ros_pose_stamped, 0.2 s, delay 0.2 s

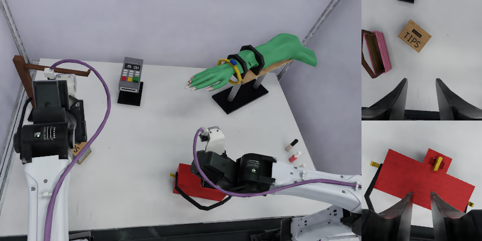R 197 -44 153, 69 6 -72, 18 -98 9, 25. L 271 332 253, 70 5 -71, 8 -100 1, 40. Camera -118 200 859, 56 -21 -80, -11 -98 18
right_pose: {position: {x: 0.1966, y: -0.0439, z: 0.1531}, orientation: {x: 0.922, y: 0.099, z: 0.375, w: 0.010}}
right_gripper: {position: 0.0247}
left_pose: {position: {x: 0.2713, y: 0.3322, z: 0.2525}, orientation: {x: -0.923, y: -0.041, z: -0.382, w: 0.010}}
left_gripper: {position: 0.0398}

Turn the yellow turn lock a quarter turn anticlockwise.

right_pose: {position: {x: 0.2208, y: -0.0630, z: 0.1403}, orientation: {x: 0.966, y: -0.055, z: 0.250, w: 0.021}}
right_gripper: {position: 0.0251}
left_pose: {position: {x: 0.2713, y: 0.3322, z: 0.2524}, orientation: {x: -0.923, y: -0.041, z: -0.381, w: 0.010}}
left_gripper: {position: 0.0404}
